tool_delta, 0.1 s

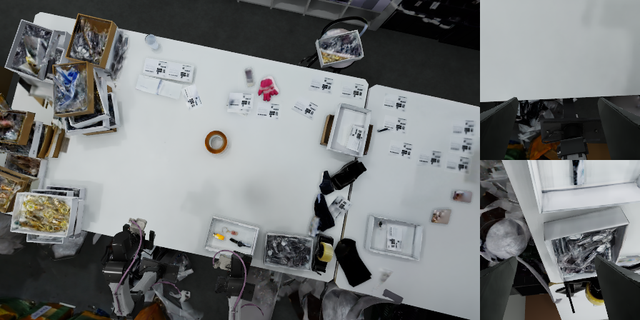R 35 1341 -473, 13 99 7, 28 -10 96, 86. L -453 1196 -281, 13 88 46, 97 -1 -25, 87. Camera 1503, 0 100 5, 100 0 0

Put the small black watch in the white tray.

R495505496499498501501 L500500500500500500500
